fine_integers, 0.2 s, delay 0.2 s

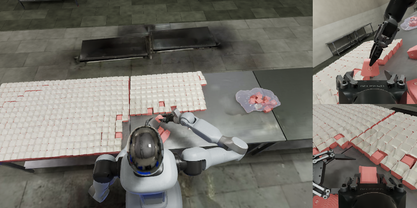R 452 -108 155, 44 58 -69, 72 -68 -12, 42. L 429 -69 145, 75 -62 -24, -66 -66 -37, 80. Camera -186 -28 1428, 52 -4 -85, -7 -100 0
45225,-10848,15483,-23760,-9554,-9459,4183,42904,-6888,14524,20095,-11999,18045,8017

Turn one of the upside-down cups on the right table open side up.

43660,-9300,15824,-23680,-9606,-9444,3906,42908,-6881,14531,20117,-11976,18032,7987
